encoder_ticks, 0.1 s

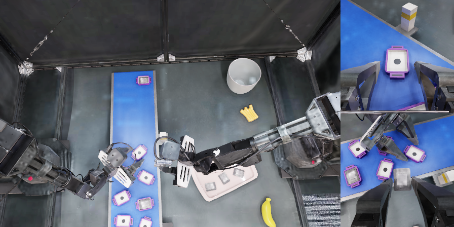R joints 12 7 24 -52 21 68, -38 33 130, 15 71 -68, 97 -24 -3, 28. L joints -29 12 57 -86 -56 25, 15 131 45, 57 -64 -52, -74 -68 1, 53. Camera -238 21 1019, 39 -2 -92, -6 -100 0
2186,2131,2316,1461,2291,2823,28,1715,2186,2696,1070,1405,2328,53

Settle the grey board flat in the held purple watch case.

2186,2131,2316,1461,2291,2823,22,1715,2193,2695,1072,1406,2326,53
